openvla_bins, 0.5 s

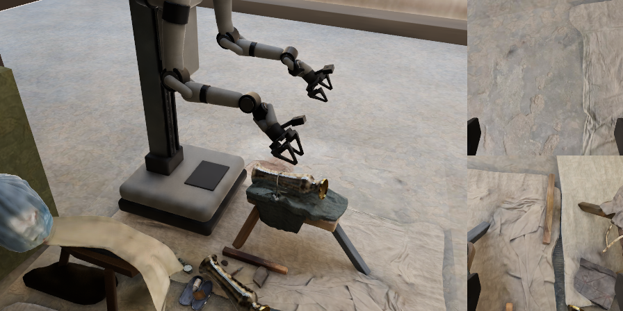R 213 4 1375, 66 75 0, -36 33 -87, 89. L 414 -273 1811, 73 64 25, -38 68 -63, 89. Base. Camera 1372, 0 -83 -56

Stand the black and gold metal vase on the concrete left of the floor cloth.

128 128 128 128 128 128 253 128 128 128 128 128 128 253 145 117 128
